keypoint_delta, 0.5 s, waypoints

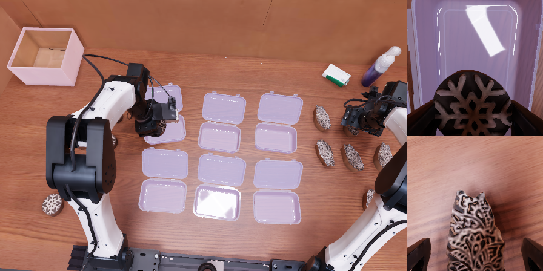R 523 766 397, 15 90 40, 94 0 -35, 72. L -150 752 368, 19 98 5, 15 2 -99, 55. Camera 803, 1 91 41, 100 -1 0

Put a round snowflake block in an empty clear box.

R500510499501501495493502498 L497518500479501529492506448
